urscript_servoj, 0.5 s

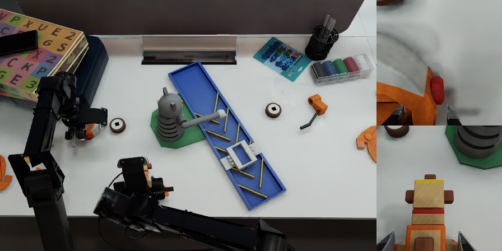R joints 72 127 111 -48 41 55, 274 146 111, 70 9 -71, 12 -99 0, 53. L joints 7 136 123 -77 0 92, 458 361 38, -2 0 -100, -100 -10 2, 35. Camera 5 1 938, 47 2 -88, 0 -100 -2
servoj([1.2490, 2.2205, 1.9301, -0.8452, 0.7242, 0.9562]) # right
rq_move(101) # right
servoj([0.1197, 2.3676, 2.1450, -1.3413, -0.0043, 1.6061]) # left
rq_move(154) # left

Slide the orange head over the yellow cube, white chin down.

servoj([1.2441, 2.2235, 1.9246, -0.8337, 0.7238, 0.9518]) # right
rq_move(99) # right
servoj([0.1210, 2.3546, 2.1305, -1.3248, -0.0065, 1.6069]) # left
rq_move(157) # left
